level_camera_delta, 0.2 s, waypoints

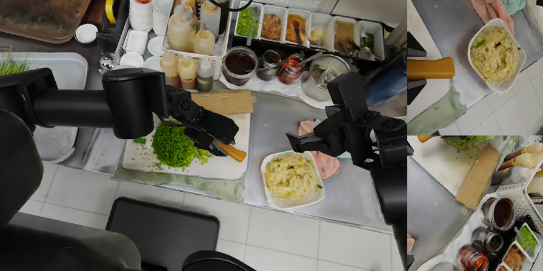R 231 568 209, -34 79 51, 83 0 56, 107. L 55 654 178, 57 78 -25, -55 14 -83, 29. Camera 753, 0 95 30, 100 0 0

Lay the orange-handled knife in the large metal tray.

R500500500 L504486499500500499471
